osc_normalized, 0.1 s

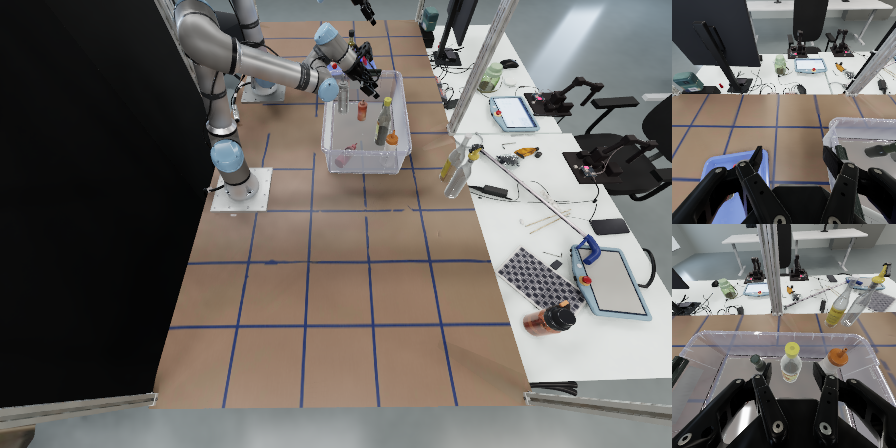R 598 -69 284, 70 1 -71, 1 -100 0, 67. L 617 422 334, 64 1 -76, 1 -100 0, 88. Camera 436 -1116 995, -1 49 -87, 100 0 -1

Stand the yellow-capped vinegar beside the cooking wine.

[0.033, -0.004, -0.028, 0.000, 0.000, 0.000, -0.53, 0.000, 0.000, 0.000, 0.000, 0.000, 0.000, -1.00]
